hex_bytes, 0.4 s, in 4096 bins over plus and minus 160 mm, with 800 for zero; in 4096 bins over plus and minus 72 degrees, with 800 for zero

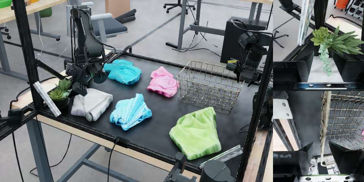R 484 633 1150, -4 97 25, -87 -15 46, 42. L -291 669 1119, -65 75 -10, -17 -2 98, 50. Camera 747, 0 51 86, 100 0 0

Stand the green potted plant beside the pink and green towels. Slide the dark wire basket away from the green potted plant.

7F88008048067FD7F9FFF7FE7FC8007FE8087FCFFF
